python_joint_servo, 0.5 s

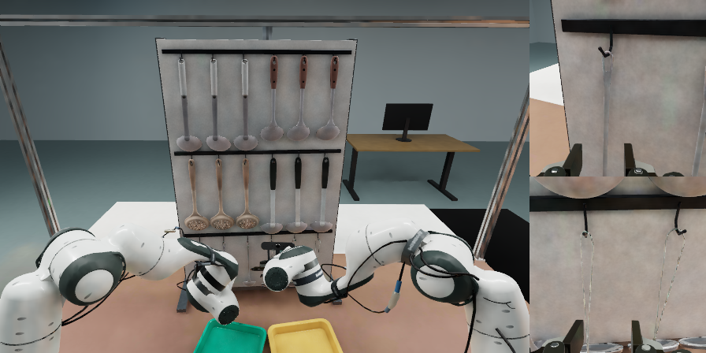R joints 26 24 26 -106 -90 130 113, 584 -43 270, 86 -5 -51, -4 -100 2, 42. L joints -44 17 -2 -127 100 111 -143, 585 258 237, 88 41 -23, 42 -91 -2, 37. Camera -394 -2 1057, 92 1 -38, 2 -100 0
right.servo_j([0.459, 0.413, 0.449, -1.844, -1.572, 2.263, 1.965])
right.gripper.move(0.042)
left.servo_j([-0.761, 0.299, -0.030, -2.212, 1.747, 1.944, -2.497])
left.gripper.move(0.037)

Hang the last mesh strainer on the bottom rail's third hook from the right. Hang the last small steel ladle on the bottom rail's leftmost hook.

right.servo_j([0.429, 0.282, 0.451, -1.996, -1.560, 2.296, 2.012])
right.gripper.move(0.043)
left.servo_j([-0.775, 0.187, -0.053, -2.321, 1.684, 1.917, -2.491])
